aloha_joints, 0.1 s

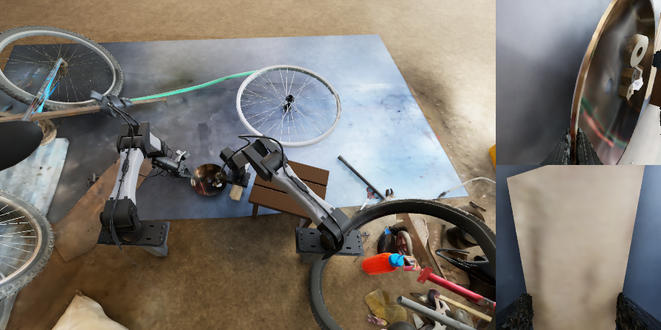R joints 44 180 117 -26 -2 56, 324 0 23, -1 2 -100, -23 -97 -1, 53. L joints 8 189 116 -36 49 27, 358 231 27, -11 -79 -60, -11 -59 80, 5. Camera -185 -40 1179, 47 0 -88, 4 -100 2
[0.148, 3.303, 2.016, -0.626, 0.862, 0.464, 0.06, 0.760, 3.148, 2.049, -0.462, -0.027, 0.982, 0.56]

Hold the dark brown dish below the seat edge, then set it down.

[0.146, 3.300, 2.004, -0.635, 0.853, 0.456, 0.00, 0.754, 3.171, 2.073, -0.473, -0.011, 0.983, 0.51]
